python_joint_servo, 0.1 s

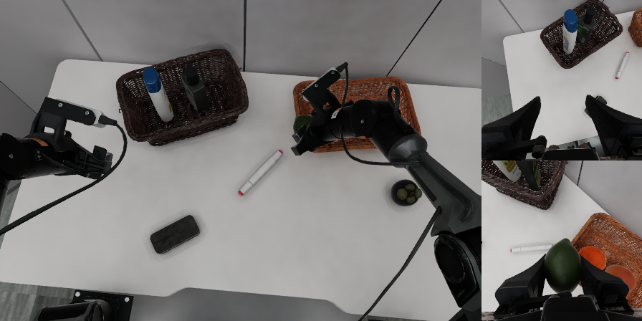R joints 20 113 -82 18 40 -36, 422 -93 135, 29 35 -89, 73 -68 -3, 49. L joints 12 72 -55 -12 55 26, 290 329 236, 42 -8 -90, -18 -98 0, 81. Camera 69 21 855, 35 3 -94, 9 -100 0
right.servo_j([0.355, 1.981, -1.427, 0.307, 0.690, -0.625])
right.gripper.move(0.049)
left.servo_j([0.205, 1.259, -0.954, -0.207, 0.954, 0.461])
left.gripper.move(0.081)

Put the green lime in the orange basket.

right.servo_j([0.223, 2.009, -1.510, 0.193, 0.694, -0.388])
right.gripper.move(0.006)
